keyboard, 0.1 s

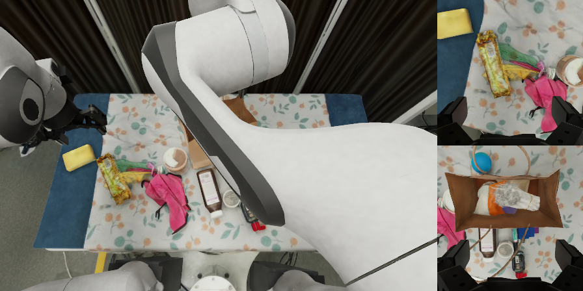R 1 492 322, 1 100 2, 96 -1 28, 85. L -342 567 265, 0 100 0, 96 0 29, 85. Camera 878, -1 92 39, 100 1 0

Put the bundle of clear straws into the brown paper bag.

R> x1
